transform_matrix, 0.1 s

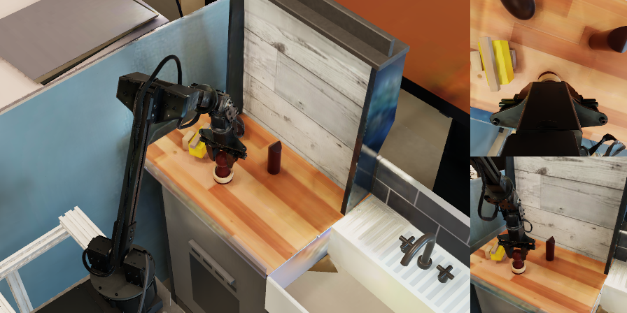R 324 160 57, 11 4 -99, 35 -94 0, 30. Camera -250 -575 1088, 42 52 -74, 77 -63 0
matrix: 0.929 0.354 0.109 0.324 0.352 -0.935 0.042 0.160 0.117 0.000 -0.993 0.057; gripper: 0.030

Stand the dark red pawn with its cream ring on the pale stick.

matrix: 0.928 0.359 0.103 0.322 0.357 -0.933 0.036 0.162 0.109 0.004 -0.994 0.056; gripper: 0.017
